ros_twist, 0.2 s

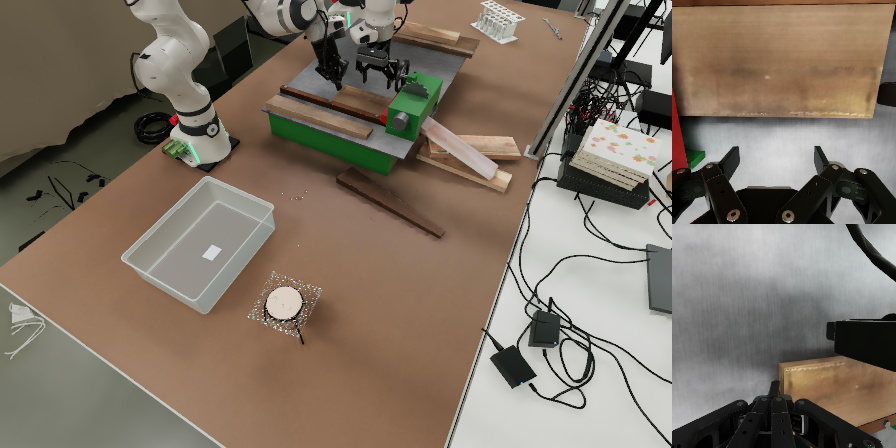R 297 -144 129, 36 2 -93, 93 2 36, 0. L 410 -73 129, 2 5 -100, -100 -4 -2, 87. Camera 862 -1145 868, -30 52 -80, 87 49 -1

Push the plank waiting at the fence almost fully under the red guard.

right_twist: {linear: {x: 0.044, y: -0.009, z: -0.008}, angular: {x: -0.01, y: 0.05, z: -0.01}}
right_gripper: {position: 0.000}
left_twist: {linear: {x: -0.002, y: 0.224, z: 0.131}, angular: {x: 0.38, y: -0.14, z: -0.01}}
left_gripper: {position: 0.088}
